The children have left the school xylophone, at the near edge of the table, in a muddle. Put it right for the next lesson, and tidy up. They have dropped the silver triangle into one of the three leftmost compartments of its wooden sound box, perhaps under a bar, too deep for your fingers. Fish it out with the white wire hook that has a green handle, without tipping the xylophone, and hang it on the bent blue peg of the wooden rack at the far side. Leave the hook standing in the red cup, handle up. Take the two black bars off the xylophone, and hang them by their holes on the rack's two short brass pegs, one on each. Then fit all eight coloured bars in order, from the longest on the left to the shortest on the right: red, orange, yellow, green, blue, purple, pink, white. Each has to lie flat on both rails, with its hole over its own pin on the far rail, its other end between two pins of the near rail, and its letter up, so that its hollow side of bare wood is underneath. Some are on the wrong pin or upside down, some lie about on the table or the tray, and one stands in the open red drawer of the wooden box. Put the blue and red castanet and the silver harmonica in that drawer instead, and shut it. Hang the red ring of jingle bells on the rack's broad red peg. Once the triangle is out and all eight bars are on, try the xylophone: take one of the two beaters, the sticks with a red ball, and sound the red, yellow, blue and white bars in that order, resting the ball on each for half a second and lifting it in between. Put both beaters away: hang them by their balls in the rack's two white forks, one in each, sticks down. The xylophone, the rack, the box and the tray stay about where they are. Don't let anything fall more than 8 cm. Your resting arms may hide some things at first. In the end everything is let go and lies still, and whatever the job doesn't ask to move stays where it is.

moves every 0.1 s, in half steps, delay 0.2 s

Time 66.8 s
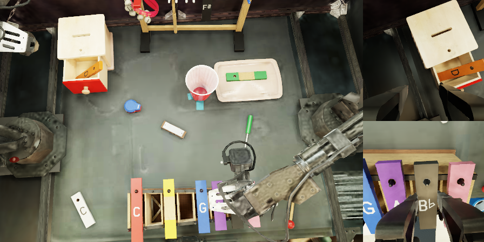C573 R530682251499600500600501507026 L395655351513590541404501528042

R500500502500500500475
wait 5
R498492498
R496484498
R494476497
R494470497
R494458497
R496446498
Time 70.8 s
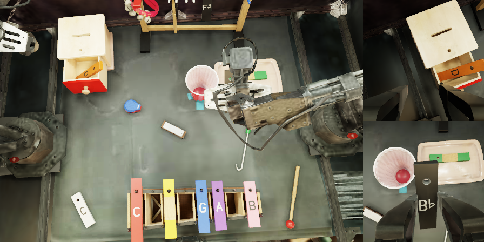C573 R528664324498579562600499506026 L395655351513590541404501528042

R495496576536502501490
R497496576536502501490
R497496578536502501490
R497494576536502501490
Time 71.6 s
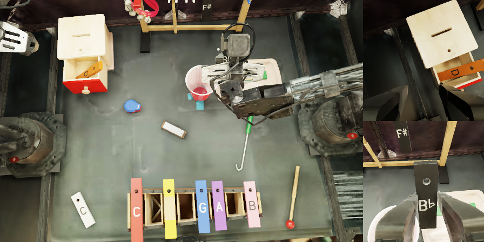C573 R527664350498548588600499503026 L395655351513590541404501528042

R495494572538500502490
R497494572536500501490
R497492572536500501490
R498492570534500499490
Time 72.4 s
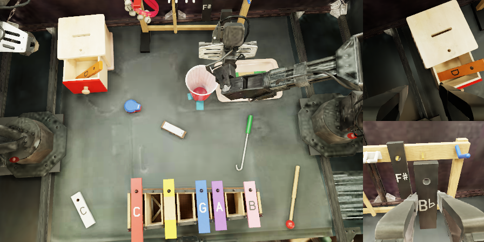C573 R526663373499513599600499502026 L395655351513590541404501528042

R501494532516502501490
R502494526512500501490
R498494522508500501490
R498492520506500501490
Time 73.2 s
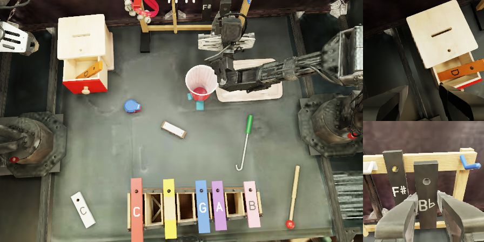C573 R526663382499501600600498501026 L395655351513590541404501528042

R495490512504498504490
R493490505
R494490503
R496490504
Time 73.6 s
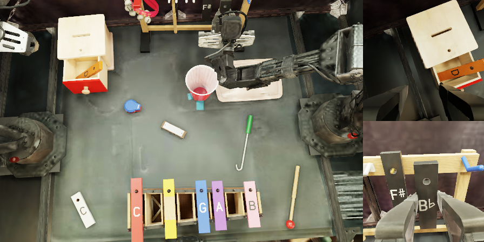C573 R526663384499500600600498501026 L395655351513590541404501528042

R496488504
R496490504
R498492502
R500496500
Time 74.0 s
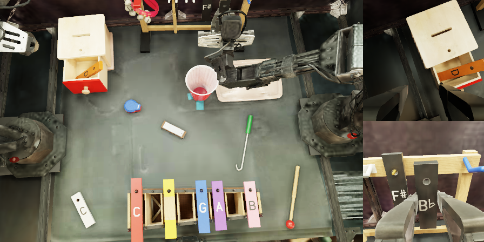C573 R525663384498499600600499502027 L395655351513590541404501528042

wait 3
R502498504
R501498506
R501500508498500500490
R503500506496500500490
R501500508
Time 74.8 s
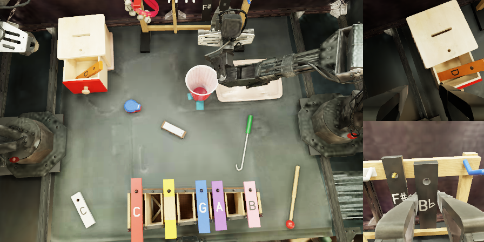C573 R525662385498499600600499501027 L395655351513590541404501528042

R501498508
R501496508
R499496510
R499496510
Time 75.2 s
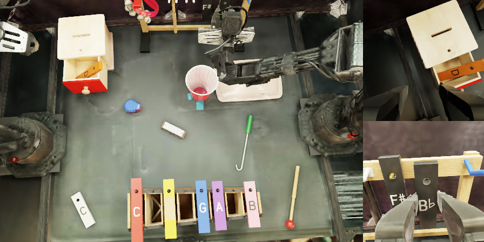C573 R526663386499500600600500501027 L395655351513590541404501528042

R501496510
R501498512
R501496512
R503498512
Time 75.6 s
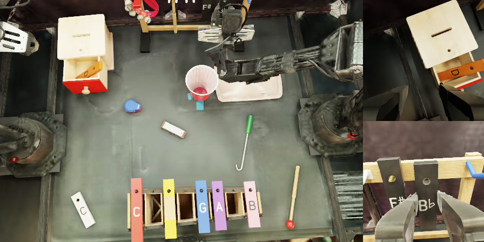C573 R526662388498500600600500502027 L395655351513590541404501528042

R501500514
R503500514
R501500514
R501500516
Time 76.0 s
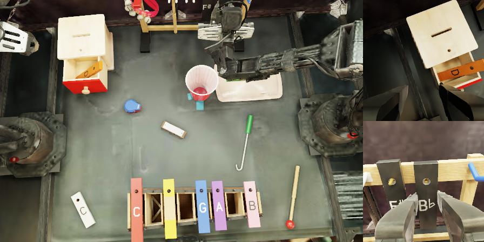C573 R525662389498500600600500502027 L395655351513590541404501528042

R501502516
R501500512
R501500508
R501502506
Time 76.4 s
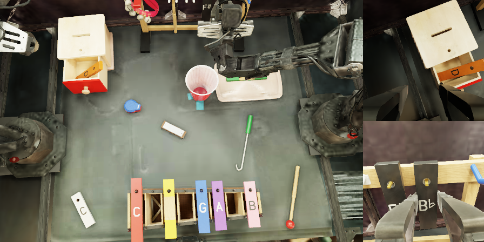C573 R525662391498500600600500502027 L395655351513590541404501528042

R502502504
R502500504
hold
hold
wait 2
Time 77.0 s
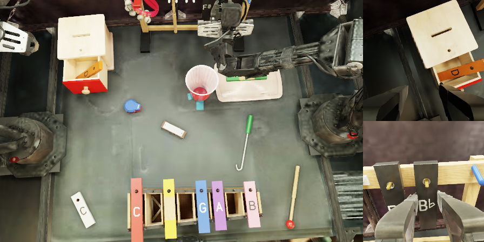C573 R525662392498500600600500502027 L395655351513590541404501528042

hold
R502500500498500500514
R502500500498500500514
R500502500498500500511
hold
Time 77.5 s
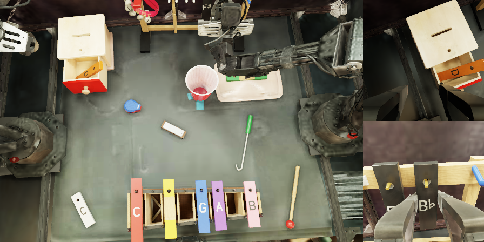C573 R526662392499500600600499501032 L395655351513590541404501528042

R496500496
R496500496
hold
R498498480
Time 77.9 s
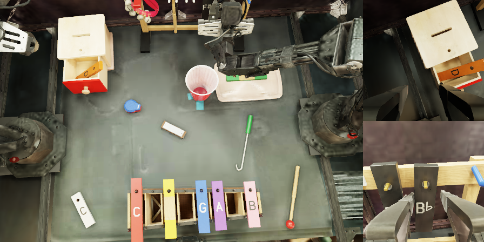C573 R526662392499501600600499501039 L395655351513590541404501528042

R498498460
R499498442
R502502434498498500500
R512516437482500500500
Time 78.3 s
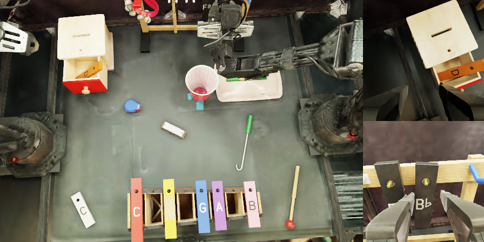C573 R525662389499501600600500501039 L395655351513590541404501528042

R522526440468502503500
R527534444457504504506
R527538442455504504506
R525542442453504504507
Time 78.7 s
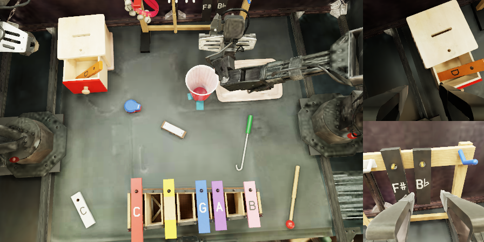C573 R527664378500513599600502500040 L395655351513590541404501528042

R525540442453504504500
R527542442453504504500
R527542442453502504500
R525544442453502504500
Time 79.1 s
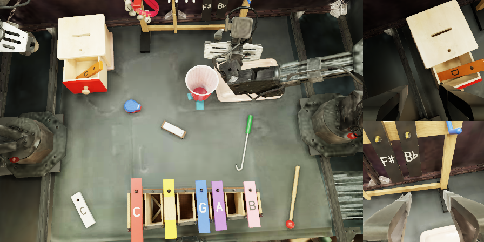C573 R530670369501540591600505496047 L395655351513590541404501528042

R526544440453504504500
R526544440453504504500
R526542438453504504500
R528542440454502502500
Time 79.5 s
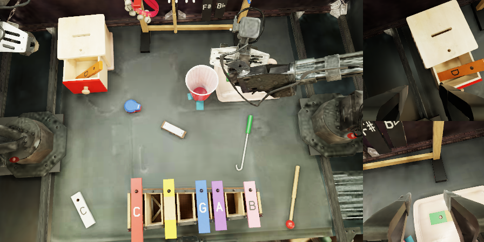C573 R534675359501564577599508493047 L395655351513590541404501528042

R527542442453504504500
R529544444453506504500
R529544444453506504500
R529544442454506502500
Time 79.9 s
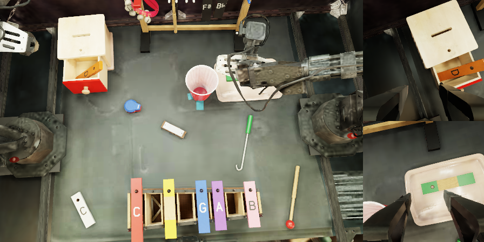C573 R537681348499583556599509490047 L395655351513590541404501528042

R527542442454506502500
R529542442454506502500
R529544442453506504500
R528542440453506504500
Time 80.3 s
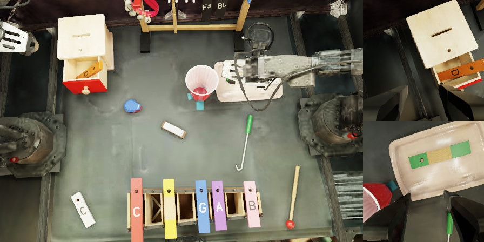C573 R541686338497595531599508486047 L395655351513590541404501528042

R528542440451506504500
R528542440451508504500
R527540442452508502500
R520530460468506501500
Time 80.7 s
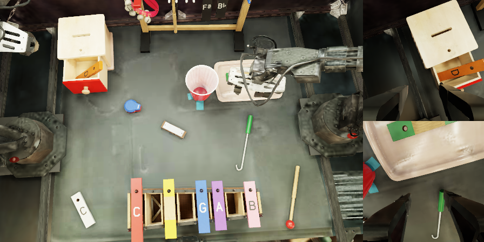C573 R545691328494600503598507482047 L395655351513590541404501528042

R519528464472506499500
R519528464472506499500
R519528466472506497500
R517526473478506498500
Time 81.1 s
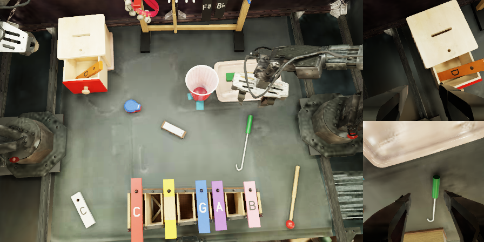C573 R547694321491598484598506479047 L395655351513590541404501528042

R516524475480504496500
R516522477482504496500
R516522479484504497500
R516522479484504497500
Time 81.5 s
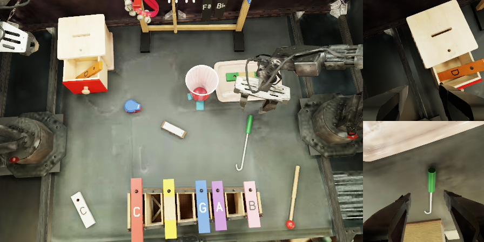C573 R548696317489596473597505477047 L395655351513590541404501528042

R516522479484504497500
R516520479484504497500
R513518485488502495500
R511516491492502495500
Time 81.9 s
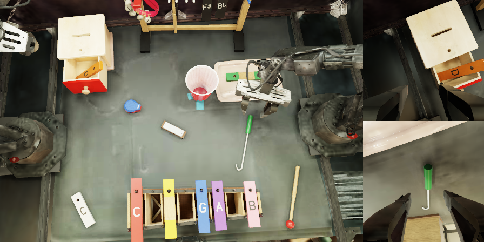C573 R549698314488593465597504476047 L395655351513590541404501528042

R513514493495502493500
R513514493497502494500
R513514493497502494500
R511512495497502494500
